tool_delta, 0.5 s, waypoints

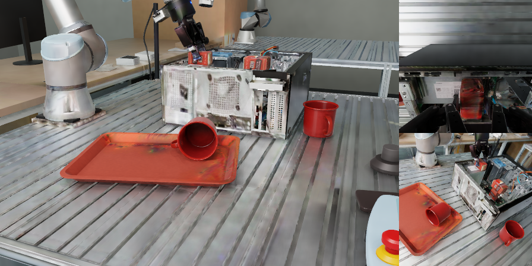R 1 164 1159, 39 91 -16, 38 0 92, 50. Camera 352, 0 34 94, 100 0 0

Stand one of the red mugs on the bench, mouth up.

R444398461498536540499
